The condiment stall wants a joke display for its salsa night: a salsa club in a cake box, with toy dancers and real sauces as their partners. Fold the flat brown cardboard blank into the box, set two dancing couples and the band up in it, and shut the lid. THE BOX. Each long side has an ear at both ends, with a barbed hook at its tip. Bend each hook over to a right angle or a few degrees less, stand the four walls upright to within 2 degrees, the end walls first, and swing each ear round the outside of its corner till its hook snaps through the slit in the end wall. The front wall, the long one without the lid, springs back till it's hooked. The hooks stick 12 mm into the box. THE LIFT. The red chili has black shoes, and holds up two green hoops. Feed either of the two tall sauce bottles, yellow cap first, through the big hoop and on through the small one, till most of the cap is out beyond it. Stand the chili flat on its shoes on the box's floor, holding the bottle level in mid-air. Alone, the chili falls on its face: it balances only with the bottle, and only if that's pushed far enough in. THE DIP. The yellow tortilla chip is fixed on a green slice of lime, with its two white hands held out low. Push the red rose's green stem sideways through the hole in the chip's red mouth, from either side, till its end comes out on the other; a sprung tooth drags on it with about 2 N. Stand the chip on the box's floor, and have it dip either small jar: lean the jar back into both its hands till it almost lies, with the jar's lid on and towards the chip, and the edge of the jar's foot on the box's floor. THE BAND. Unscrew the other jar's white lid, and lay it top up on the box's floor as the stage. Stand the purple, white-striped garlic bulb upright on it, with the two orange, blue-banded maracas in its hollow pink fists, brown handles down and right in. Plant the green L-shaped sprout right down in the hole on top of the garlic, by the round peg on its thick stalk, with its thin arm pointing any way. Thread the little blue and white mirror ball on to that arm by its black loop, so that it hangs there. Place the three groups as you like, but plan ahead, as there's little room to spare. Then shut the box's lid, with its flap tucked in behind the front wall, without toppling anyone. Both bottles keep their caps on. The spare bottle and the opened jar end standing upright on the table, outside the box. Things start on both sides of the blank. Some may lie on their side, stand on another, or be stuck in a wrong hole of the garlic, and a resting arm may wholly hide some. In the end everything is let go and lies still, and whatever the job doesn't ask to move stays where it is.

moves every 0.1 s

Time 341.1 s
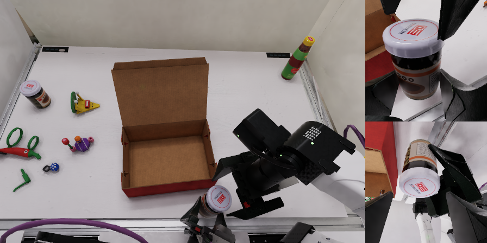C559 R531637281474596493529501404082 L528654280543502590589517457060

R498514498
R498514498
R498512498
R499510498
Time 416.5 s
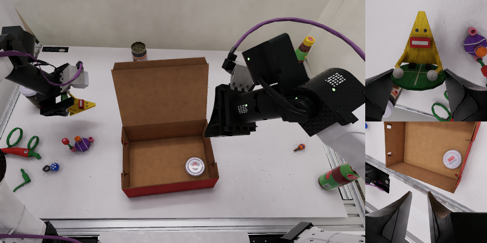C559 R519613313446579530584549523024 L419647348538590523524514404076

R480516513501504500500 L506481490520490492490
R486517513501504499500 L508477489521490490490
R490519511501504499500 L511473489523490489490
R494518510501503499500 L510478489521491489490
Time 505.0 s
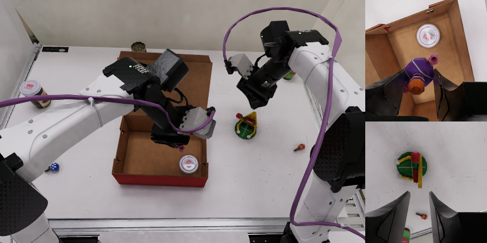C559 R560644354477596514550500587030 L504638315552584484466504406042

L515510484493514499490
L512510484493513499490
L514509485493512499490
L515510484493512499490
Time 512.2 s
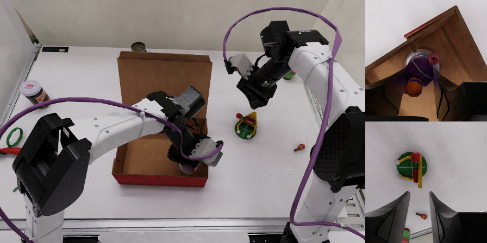C559 R560644354477596514550500587030 L513665310549581469446500416042

L499507500
L500505501
L500505501
L499505500
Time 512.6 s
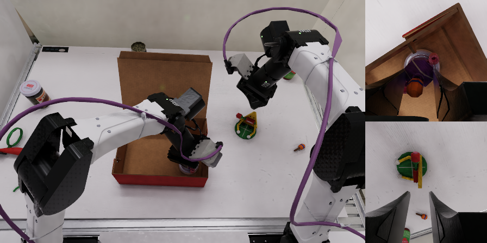C559 R560644354477596514550500587030 L514666310549581469446500416042

L499505500
L499505500
L499503500
L499502500
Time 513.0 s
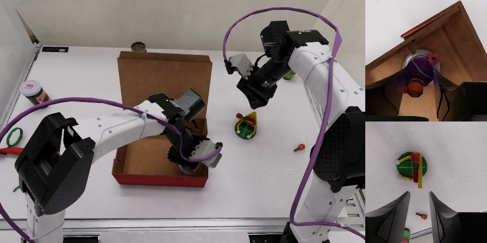C559 R560644354477596514550500587030 L514667310549581469446500416042

L499502500
L499502500
L499502500
L499502500
L499502500
L499502500
L499502500
L499502500
L499502500500500501515
L499502500500500501515
L499502500500500501515
hold
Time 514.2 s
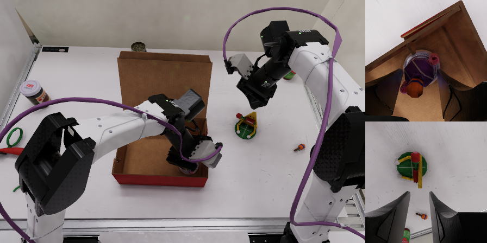C559 R560644354477596514550500587030 L514667310549581469446500416056

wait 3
L499495500
L499489500
L500480500
L501470501
L501458501
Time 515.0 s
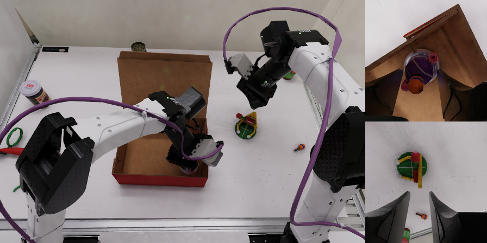C559 R560644354477596514550500587030 L514664310548581468446499416056

L500450500
L498446498
L496443496
L494450494
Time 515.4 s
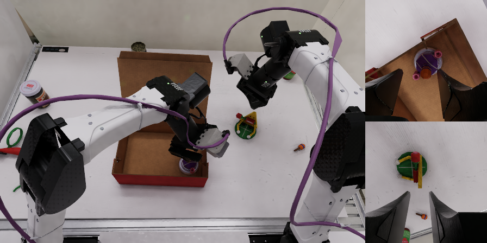C559 R560644354477596514550500587030 L515652311549581469446500416056

L493457494
L493469493
L494476494
L495482495
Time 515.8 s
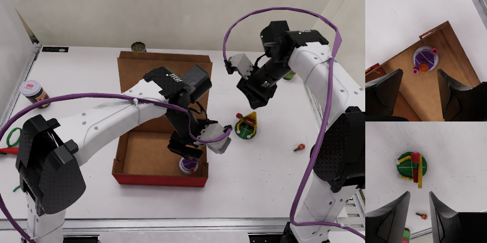C559 R560644354477596514550500587030 L514648310548582467446497416056

L497482497
L498482498502500498500
L499482499502500498500
L499482499503500497500
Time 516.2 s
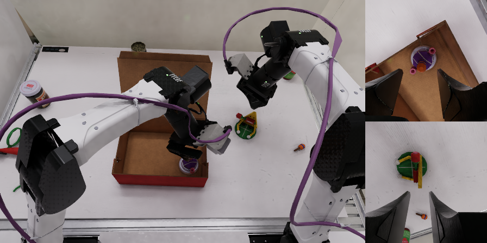C559 R560644354477596514550500587030 L514648310547582467447496416056

L499482500503500497500
L500482500503500497500
L499482499503500497500
L499482499503500497500
L499482499503500497500
L499482499502500498500
L498482499502500498500
L499483499502500497500
L499484500503500497500
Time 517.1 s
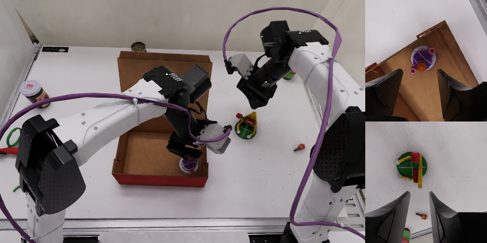C559 R560644354477596514550500587030 L514647310547582467447496416056

L500484500503500497500
L499485500503500497500
L499486499502500498500
L499486499
L499487499
L499486499
L500486500502500498500
L500486500502500498500
L500486500502500498500
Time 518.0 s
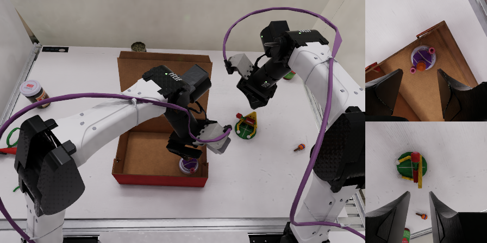C559 R560644354477596514550500587030 L514647310547582467447497416056

L499485502503495500486
L498485505504490502486
L490487507505484504482
L483491509505481505491
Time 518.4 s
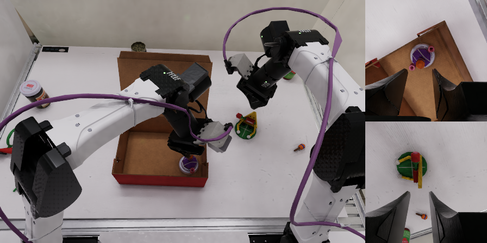C559 R560644354477596514550500587030 L513645309547583471452496412038

L479496510505481505494
L483502511505481505500
L489506512505483504500
L493508511505485504500
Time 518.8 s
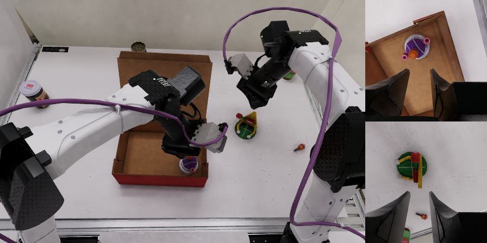C559 R560644354477596514550500587030 L508646309546586478464495407035

L497506511504489502500
L500504510504492500500
L503503509504494499500
L503505507504495499500
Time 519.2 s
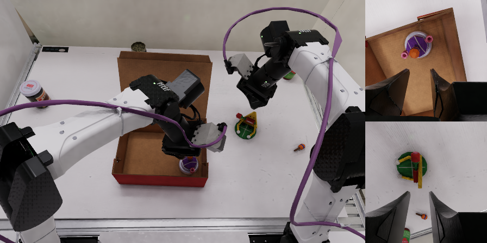C559 R560644354477596514550500587030 L508648310546587481470495405035

L503502507504496499500
L502500506504497500500
L502498505504497500500
L501498505503497500500
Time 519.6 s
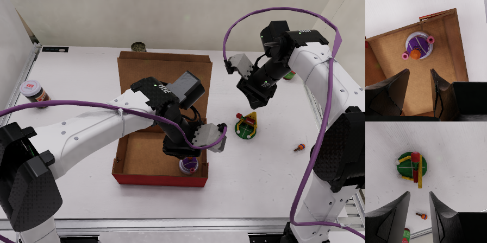C559 R560644354477596514550500587030 L508649310546587482470496405035

L501497505503497500500
L501497505503497499500
L501497505503497499500
L501497505503498499500
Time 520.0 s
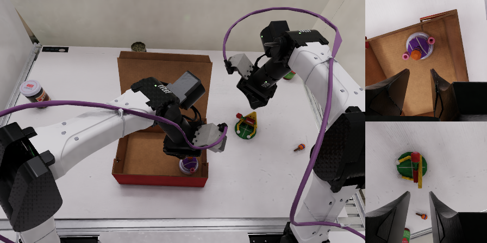C559 R560644354477596514550500587030 L509649310546587482471496404035

L500497505503498500500
L500498504503498500500
L500498504503498500500
L500498504503498500500
L500498504503498500500
L500498504503498500500
L500498504502498500500
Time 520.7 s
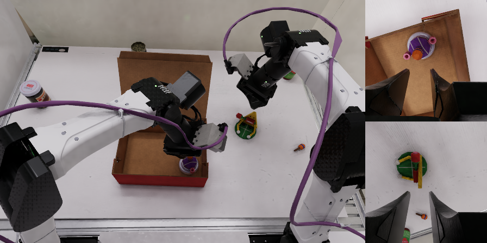C559 R560644354477596514550500587030 L509649311546587484471497404035

L500497503
L500497502
L500497501
L500497501
L500497501
L500497501
L500497501
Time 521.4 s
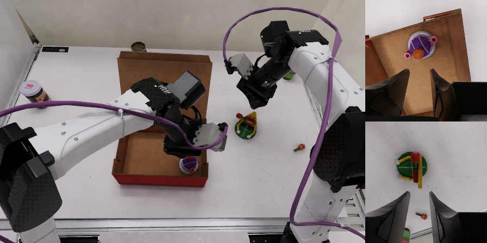C559 R560644354477596514550500587030 L509649311546588485472498404035

L500497501
L500498501
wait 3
L504508501
L507514501
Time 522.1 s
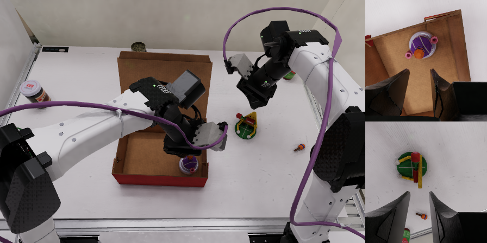C559 R560644354477596514550500587030 L509649311547587486472499404035

L508515500
L508519499
L509520499
L508522499
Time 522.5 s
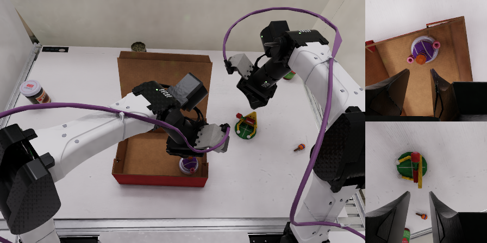C559 R560644354477596514550500587030 L511650311548587487472501404035

L506521499
L505523499498500502500
L504525499497500503500
L504525498497500503500
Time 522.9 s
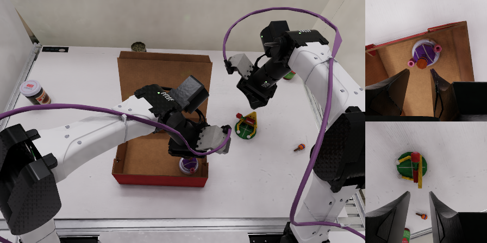C559 R560644354477596514550500587030 L512652311549586488473502404035

L505525498497500503500
L505525497497500503500
L504523498497500503500
L502521498497500503500
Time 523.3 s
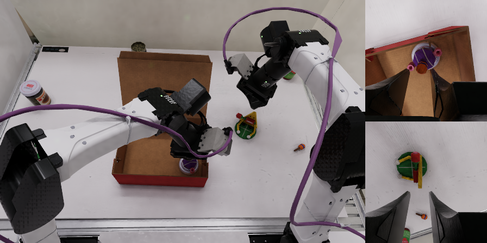C559 R560644354477596514550500587030 L514654311550586488473502404035

L501520499497500504500
L500519498497500504500
L500518498497500504500
L500518498497500503500
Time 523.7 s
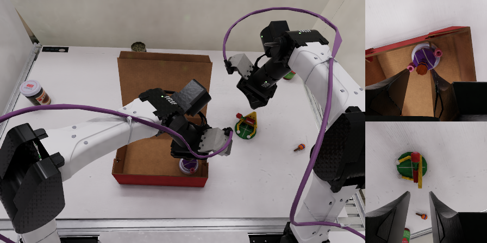C559 R560644354477596514550500587030 L514654311549586488473502404035

L500517498497501503500
L500517498497501503500
L500517498497501503500
L500517498497501503500
L500517498497501503500
L500517498497501503500
L500517498497501503500
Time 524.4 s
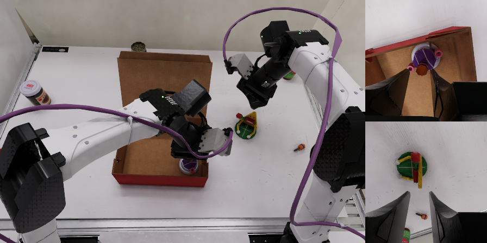C559 R560644354477596514550500587030 L514655311549586487473501404035

L500515498498501503500
L500510498
L500503499
hold
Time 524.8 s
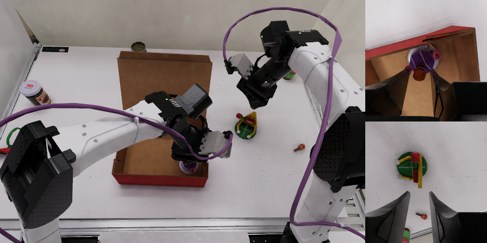C559 R560644354477596514550500587030 L514658311547587485473498404035

hold
hold
L500499500500500500466
L500499500500500500466
L500499500500500500478
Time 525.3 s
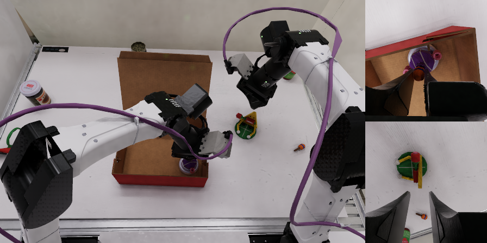C559 R560644354477596514550500587030 L514658311547587485473498404018

L500499500500500500484
L500499500500500500484
L500499500500500500484
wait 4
L500496500
L500492500
L500488500
L500485500
L500481500
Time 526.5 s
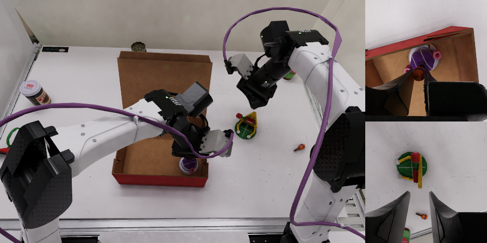C559 R560644354477596514550500587030 L514657311547587485473498404018

L500479499
L499477499
L499477499
L498483498
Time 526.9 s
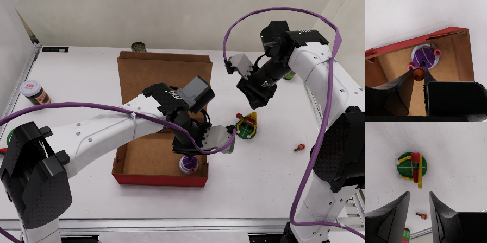C559 R560644354477596514550500587030 L514652311547587486473499404018

L498488498
L497492498
L498492498
L499492499
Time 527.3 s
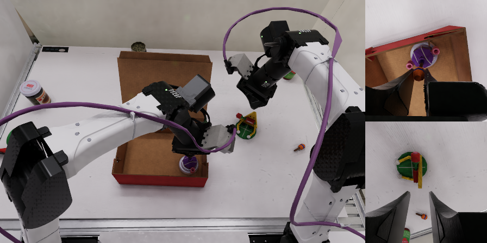C559 R560644354477596514550500587030 L514651311546587485473498404018

L500492499
L500492500
L500492500
L500492500
L500492500
L500492500
L500492500
L500493500
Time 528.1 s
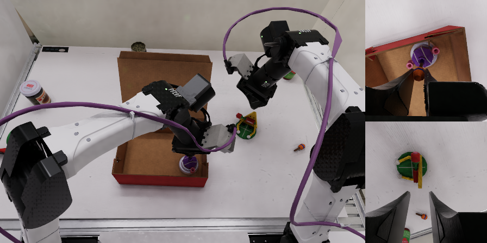C559 R560644354477596514550500587030 L514651311546587485473498404018

L500494500
L500495499
L500495500
L500496500
L500496500
L500496500
L500496500
L500496500
L500496500
L500496500
L500496500
L500496500
L500497500
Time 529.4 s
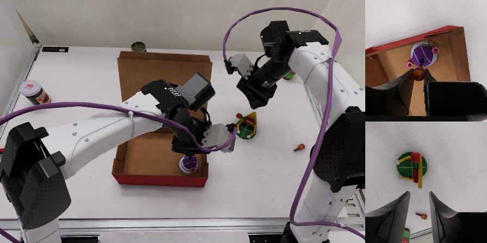C559 R560644354477596514550500587030 L514650311547587485473498404018

hold
hold
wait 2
L502501494501500502490
L503501488501500503490
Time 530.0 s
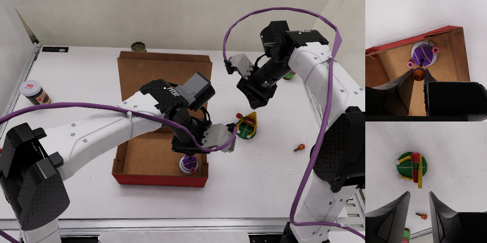C559 R560644354477596514550500587030 L514649310546587486473499404018

L505502482502500504490
L504501481502499504490
L501502486502498504490
L500505492501497503490
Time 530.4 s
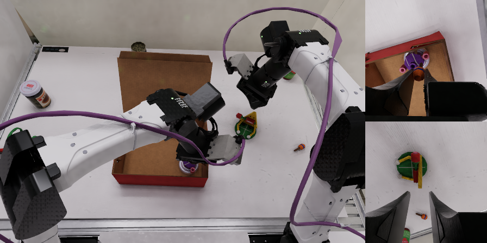C559 R560644354477596514550500587030 L516648304544589486470500405018

L499508496501497503490
L499511496501497503490
L500509497501498502490
L501509499
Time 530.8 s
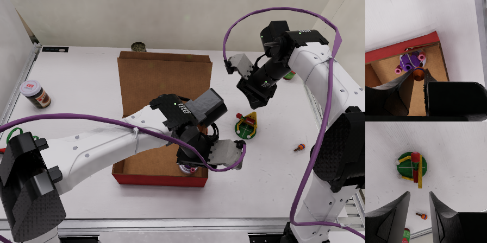C559 R560644354477596514550500587030 L516651302541590487471499404018

L501509501
L501509502
L501508502
L501505502
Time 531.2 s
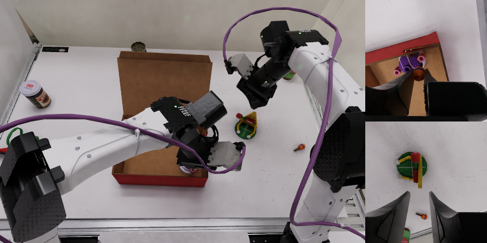C559 R560644354477596514550500587030 L516652302541590487471500404018

L501504502
L500504501
L500503501
L500503501
L500503501
L500503501
L500504501
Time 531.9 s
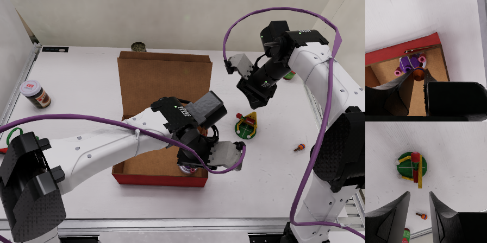C559 R560644354477596514550500587030 L516652303542590488472500404018

L500503501
L500503501
hold
hold
L500502500
L500502500
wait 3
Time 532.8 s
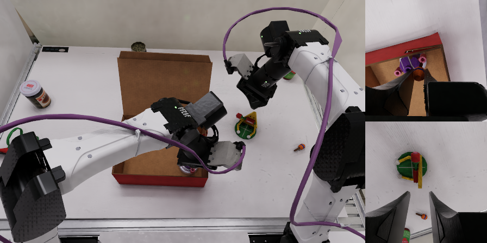C559 R560644354477596514550500587030 L516653303542590488472500404018

L500504500
L500506500
L500507500
L501507501
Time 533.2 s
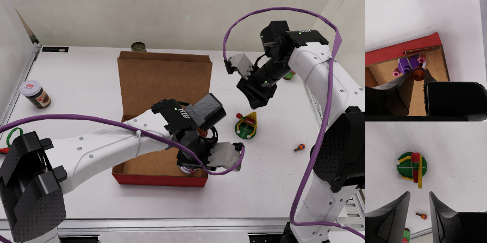C559 R560644354477596514550500587030 L516654303541590488473500404018

L501505501
L501503501
L501503501
L501502500
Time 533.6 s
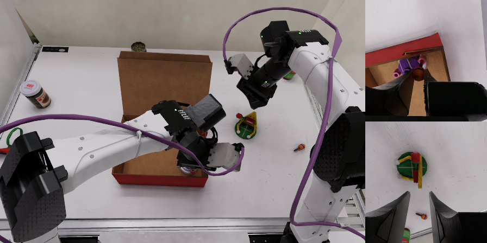C559 R560644354477596514550500587030 L516655303542590489473501404018

hold
L500502500
hold
hold
hold
L500502500
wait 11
L500504500500500501490
L500508500499500502490
L500509500
L499512499498500503490
L499513499498500503490
L499511499498500503490
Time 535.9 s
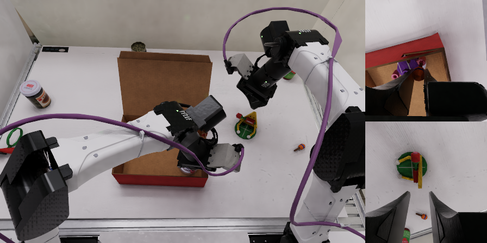C559 R560644354477596514550500587030 L516657303540591488473499404018

L499508499
L500506500
L500504500
L500504500
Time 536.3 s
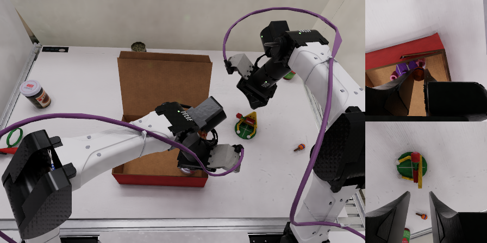C559 R560644354477596514550500587030 L516658303540591487473498404018

L500503500
L500503500
L500503500
L500503500
L500503500
L500503500
L500502500
hold
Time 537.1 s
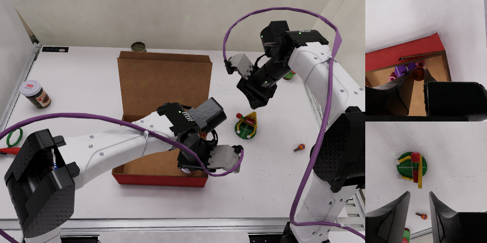C559 R560644354477596514550500587030 L516659303539591487473497404018

hold
L500498500
L500498500
L500498500
L500498500
L500498500
L500498500
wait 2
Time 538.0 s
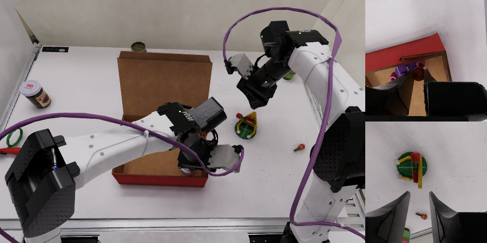C559 R560644354477596514550500587030 L516659303539591487473498404018

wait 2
L500502500
L500505500
L500506500
L501506500
L500506500
L500506500
L500506500
L500506500
L500505500
L500505500
L500504500
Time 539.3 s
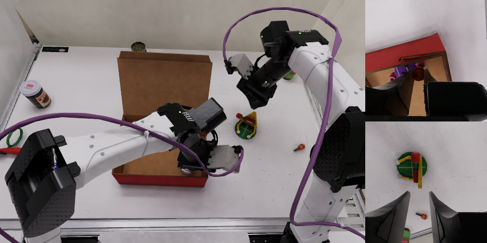C559 R560644354477596514550500587030 L516659303539591487473498404018

L500503500
L500504499
L500503500
L500503500
L500503500
L500503500
L500503500
L500503500
L500503500
L500503500
L500503499
L500502499
